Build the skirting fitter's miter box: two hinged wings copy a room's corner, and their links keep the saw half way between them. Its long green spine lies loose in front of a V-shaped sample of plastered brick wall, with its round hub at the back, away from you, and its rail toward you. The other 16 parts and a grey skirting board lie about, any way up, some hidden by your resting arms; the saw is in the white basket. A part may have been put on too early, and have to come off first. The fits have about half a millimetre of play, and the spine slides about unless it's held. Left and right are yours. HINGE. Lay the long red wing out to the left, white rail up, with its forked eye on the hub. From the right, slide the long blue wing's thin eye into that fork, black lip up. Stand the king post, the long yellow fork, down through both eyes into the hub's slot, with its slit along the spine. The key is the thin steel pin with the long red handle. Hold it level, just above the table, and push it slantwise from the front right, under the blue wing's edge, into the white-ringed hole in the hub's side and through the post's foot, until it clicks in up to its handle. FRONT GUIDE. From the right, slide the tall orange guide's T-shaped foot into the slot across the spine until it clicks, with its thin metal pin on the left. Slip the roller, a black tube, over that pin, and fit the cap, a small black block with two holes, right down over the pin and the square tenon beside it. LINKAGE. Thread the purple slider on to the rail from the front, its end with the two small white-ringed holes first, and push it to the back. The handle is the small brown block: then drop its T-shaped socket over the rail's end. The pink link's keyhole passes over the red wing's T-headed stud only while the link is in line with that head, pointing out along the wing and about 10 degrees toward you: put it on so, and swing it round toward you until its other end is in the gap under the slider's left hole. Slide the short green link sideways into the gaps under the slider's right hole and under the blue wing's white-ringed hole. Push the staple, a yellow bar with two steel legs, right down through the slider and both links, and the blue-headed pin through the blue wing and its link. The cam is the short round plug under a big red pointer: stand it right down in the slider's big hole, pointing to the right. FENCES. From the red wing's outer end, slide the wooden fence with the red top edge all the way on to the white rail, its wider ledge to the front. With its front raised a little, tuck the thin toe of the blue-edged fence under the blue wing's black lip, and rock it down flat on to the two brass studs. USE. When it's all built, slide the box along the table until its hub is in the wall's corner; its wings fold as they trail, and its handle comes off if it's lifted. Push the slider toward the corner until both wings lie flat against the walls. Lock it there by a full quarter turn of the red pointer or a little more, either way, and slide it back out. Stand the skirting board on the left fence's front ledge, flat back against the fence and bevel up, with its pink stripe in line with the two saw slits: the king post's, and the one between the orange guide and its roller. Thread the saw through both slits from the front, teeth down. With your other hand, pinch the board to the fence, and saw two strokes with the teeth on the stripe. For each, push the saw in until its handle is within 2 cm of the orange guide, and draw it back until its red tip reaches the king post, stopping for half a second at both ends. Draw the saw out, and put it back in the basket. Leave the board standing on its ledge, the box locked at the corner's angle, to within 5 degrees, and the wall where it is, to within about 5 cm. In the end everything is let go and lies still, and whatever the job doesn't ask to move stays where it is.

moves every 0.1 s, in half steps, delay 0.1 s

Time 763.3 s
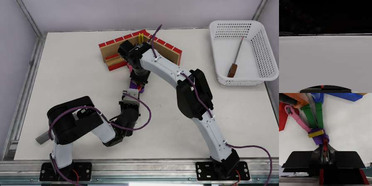C560 R495719390510595531591503459013 L487721375513517598401500513018

R497500500504512495490
R497500500504508495490
R497500500504506495490
R497500500504506495490
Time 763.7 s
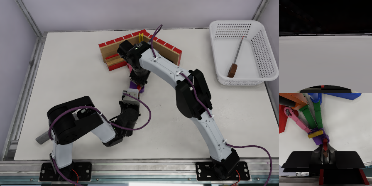C560 R495719390512595530590503456013 L487721375513517598401500513018

R499500502502506497490
hold
hold
hold
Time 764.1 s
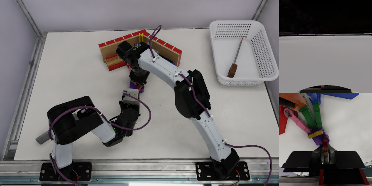C560 R495719390514594531588502453013 L487721375513517598401500513018

hold
R499500502501498498524
R499500502501498498524
R499502502501498498522
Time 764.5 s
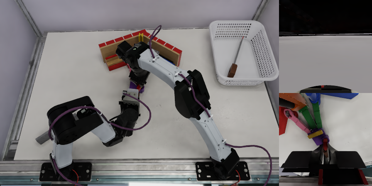C560 R495719390514594531588502453025 L487721375513517598401500513018

R503498502
R506494505
R506494505
R506494505
R506484505
R506474505
R506462502
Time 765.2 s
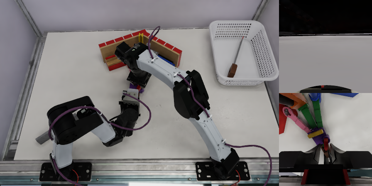C560 R494719390514594531588502453036 L487721375513517598401500513018

R507456501
R512446491498494499500
R513440487500488500500
R513432477503476502540
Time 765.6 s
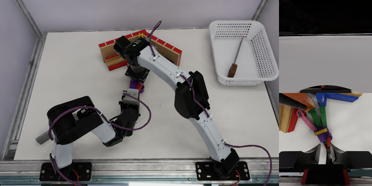C560 R492712391511593535589507454036 L487721375513517598401500513018

R510414470507466508540
R508390466513460515540
R501376466518456522514
R496384466522454524509
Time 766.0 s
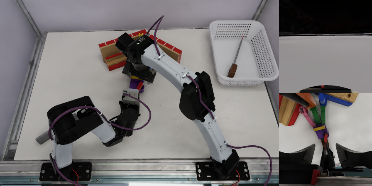C560 R495703388506592538594508466084 L487721375513517598401500513018

R493400467523452523500
R488438473515462517500
R482464484509474512500
R479482491503482510500
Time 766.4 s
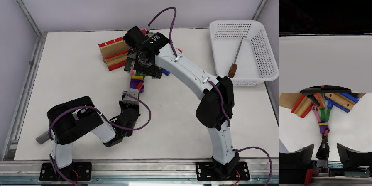C560 R497690385493589546597517482088 L487721375513517598401500513018

R483494489499488507500
R483494489499490507500
R485496491499492507500
R487496490499494507500
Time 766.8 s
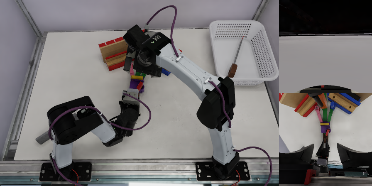C560 R495689385489588547597519488088 L487721375513517598401500513018

R493494489499496504500
R498490493
R500486497
R503486500
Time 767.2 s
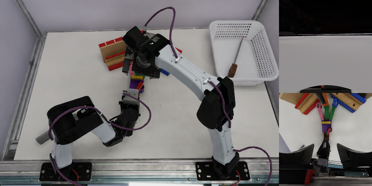C560 R494690384487588545597520490088 L487721375513517598401500513018

R502492501
hold
R502504501
R502504501
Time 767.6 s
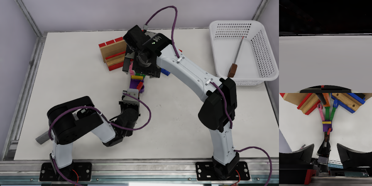C560 R494688384485587547597521490088 L487721375513517598401500513018

R502504501
R502504501
R502504501
R502504501
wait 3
L496500492500498500490
L493500487500494500490
L488502476500494500490
L483502467500492500490
L478506453500490500490
L474508439498488503490
L474510422496492505490
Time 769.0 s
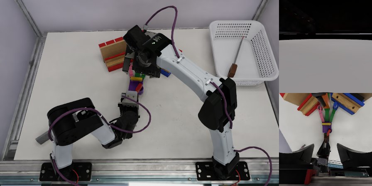C560 R494688384485587547597521490088 L486721372510516598401501510018

L474512412495494506490
L476512410495496506490
L477512419498496506490
L480510444498496506490
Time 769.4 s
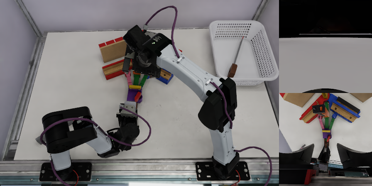C560 R494688384485587547597521490088 L485721360510517598401501510018

L481510453498498506490
L483510457498498506490
L484510462498500506490
L484508462498500506490
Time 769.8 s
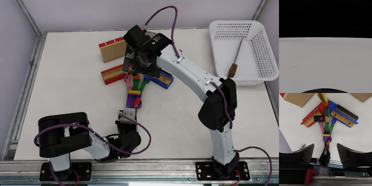C560 R494688384485587547597521490088 L485721355510517598400501510018

L486508466498500506490
L487508467498502506490
L489508469498502506490
L489506471498502506490
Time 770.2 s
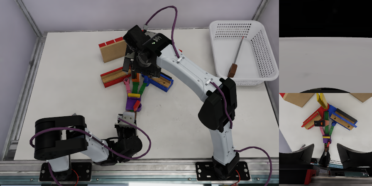C560 R494688384486587547597521490088 L484721351510517598400501510018

L491506473498502506490
L495504474
L500502474499504504490
L500502477
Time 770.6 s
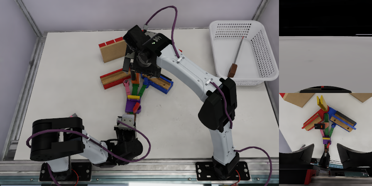C560 R494688384486587547597521490088 L484721348510517598400501510018

L501502483
L501502486
L503502487
L501502488
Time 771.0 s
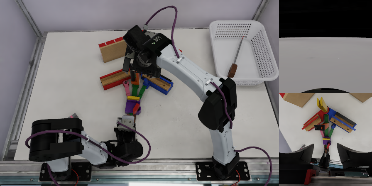C560 R494688384486587547597521490088 L484721348510517598401501510018

L501500488
L501502488
L502502491
L502502497
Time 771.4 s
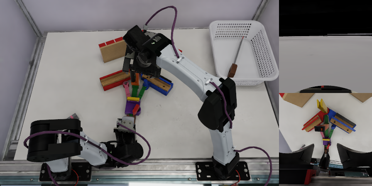C560 R494688384486587547597521490088 L483721347510517598401500511018

hold
hold
hold
L503502500500502500531
L503500500500502500531
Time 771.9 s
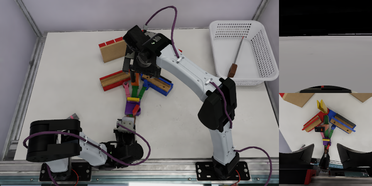C560 R494688384486587547597521490088 L483721346511518598401500511019

L503500500500502500528
L495496506
L494494508504494498500
L495494506502496497500
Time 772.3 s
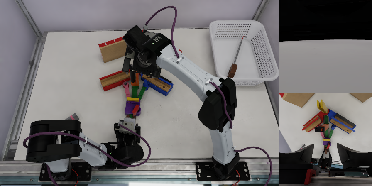C560 R494688384486587547597521490088 L485722345514519597401499515048

L495494506502494497500
R502470497506500505500 L494488501502496497500
R504440495513500513500 L492480497502496497500
R505432494515500514500 L492478497
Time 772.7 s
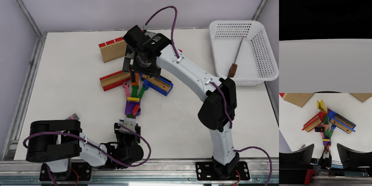C560 R494688384486587547597521490088 L485722345514519597401498515048

R507404491521500519500 L493470492502496497500
R510382487527498524500 L495466491501494498500
R511370486529498528500 L496462489
R503358482537492531500 L498444509497494508500
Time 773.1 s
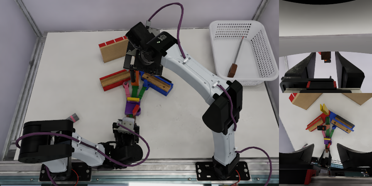C560 R495679383481584551596527491088 L484719344513519597401497514048

R496352482542484530500 L495432529493492519500
R485360481546476528500 L480416548487492533500
R476364479550470526500 L465410561480494545500
R469374478552468525500 L439412559473500555500
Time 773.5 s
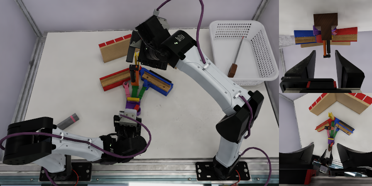C560 R496662380469572563592538502088 L484708349508522597401494509048

R465378480553466523500 L424418552468504561500
R465382480553466520500 L414438540465508559500
R466384482551466519500 L411456527463510557500
R469398481544470519500 L425478515466510547500
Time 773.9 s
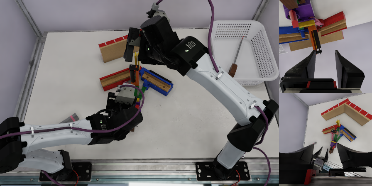C560 R493650378457556571589541522088 L474694359499534594404475508048

R472398478544470519500 L424482510467512543500
R471396472547470518500 L423480508465512539500
R474404472542472517500 L431478507470510530500
R474396468545472517500 L428474505469512527500
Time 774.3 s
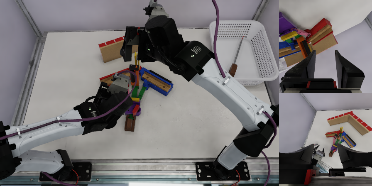C560 R490643377449545573585539535088 L463692362492546588410458514048

R477392467547472518500 L426478501465514526500
R480402470542474517500 L433482499470512522500
R480404470546474515500 L430482496467514520500
R482404471551476516500 L427486489465518519500
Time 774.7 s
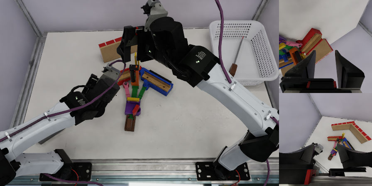C560 R488634374441531574580534550088 L450690364486559580417449523048

R482414471546478515500 L437486489468516516500
R481418475550478514500 L434484484466518512500
R483418479553480513500 L435486480464522510500
R485426481549482512500 L440488479467520507500
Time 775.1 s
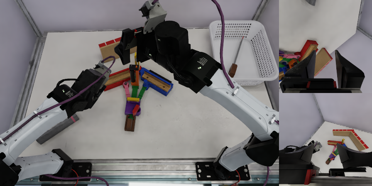C560 R486630373436518574576525560088 L438689363483570570423446535048

R482454494549486508500 L438490472466522504500
R481478508550488504500 L440492466463528499500
R483488509545490504500 L449492471468524498500
R486496515539494502500 L456492466471526492500
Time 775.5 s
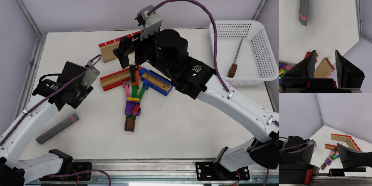C560 R484632374434510574575514565088 L427690361484579559427450547048

R493496519532496504500 L465494463473530489500
R495510526529500502500 L459496458473530486500
R498528529523502500500 L461496455476530482500
R500538533518504499500 L473498454478532476500
